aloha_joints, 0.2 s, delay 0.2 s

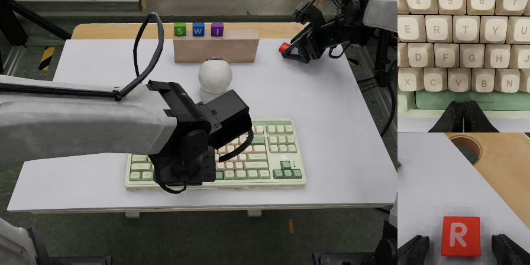R joints -6 144 115 -34 -39 -50, 575 -242 19, 41 59 -70, 81 -58 -2, 50. L joints -58 95 59 -48 -10 -59, 181 51 42, 20 1 -98, 1 -100 -1, 0. Camera -47 36 550, 54 -2 -84, -2 -100 1
[-1.020, 1.658, 1.025, -0.842, -0.172, -1.027, 0.00, -0.101, 2.513, 2.000, -0.597, -0.675, -0.881, 0.61]

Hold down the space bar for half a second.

[-1.020, 1.582, 1.054, -0.939, -0.176, -1.017, 0.00, -0.094, 2.506, 1.988, -0.570, -0.649, -0.863, 0.63]
